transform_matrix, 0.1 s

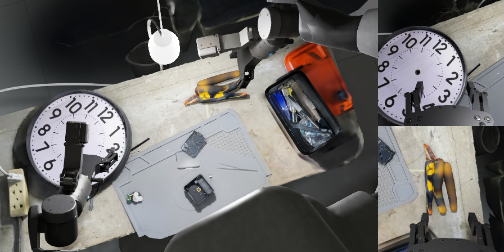R 397 -244 100, 9 24 -97, 94 -34 1, 65. L 370 139 124, 52 -35 -78, -55 -83 0, 72. Camera 106 35 1243, 19 -10 -98, -46 -89 0
right matrix: 0.327 0.941 0.092 0.397 0.910 -0.339 0.236 -0.244 0.254 0.006 -0.967 0.100; gripper: 0.065
left matrix: 0.648 -0.553 0.524 0.370 -0.427 -0.833 -0.350 0.139 0.630 0.003 -0.776 0.124; gripper: 0.072

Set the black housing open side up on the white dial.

right matrix: 0.387 0.914 0.119 0.398 0.876 -0.405 0.261 -0.275 0.287 0.003 -0.958 0.109; gripper: 0.066
left matrix: 0.627 -0.627 0.463 0.352 -0.504 -0.779 -0.373 0.116 0.595 0.001 -0.804 0.121
